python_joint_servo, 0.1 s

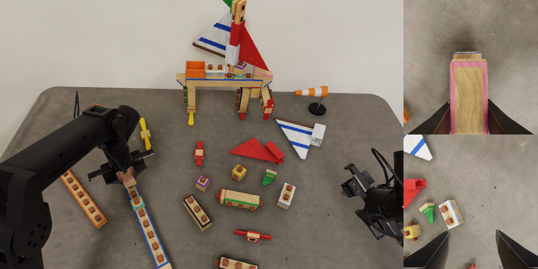R joints -6 63 60 -56 -4 52, 274 -320 182, 48 2 -87, -74 -53 -42, 44. L joints -13 117 95 -65 -1 -42, 387 212 67, 2 0 -100, 49 -87 1, 31. Camera 6 11 716, 65 0 -76, 2 -100 1
right.servo_j([-0.108, 1.099, 1.052, -0.975, -0.078, 0.912])
right.gripper.move(0.044)
left.servo_j([-0.233, 2.035, 1.658, -1.141, -0.011, -0.741])
left.gripper.move(0.031)

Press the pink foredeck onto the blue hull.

right.gripper.move(0.045)
left.servo_j([-0.231, 2.033, 1.653, -1.138, -0.016, -0.743])
left.gripper.move(0.000)
